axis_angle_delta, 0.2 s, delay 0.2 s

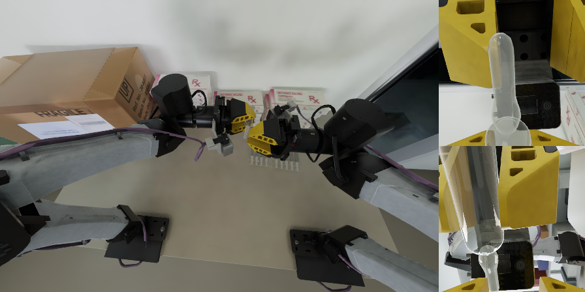R 227 -47 277, 4 100 -2, -4 -2 -100, 28. L 278 -41 288, 3 -100 -1, -2 1 -100, 18. Camera 51 9 555, 47 7 -88, 8 -100 -4

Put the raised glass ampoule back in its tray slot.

right position: 0.5 1.2 1.0; rotation: 0.37 -0.87 -0.32 1.6; gripper: 2.8
left position: 0.1 0.1 -0.1; rotation: 0.21 0.87 0.43 0.4; gripper: 1.1
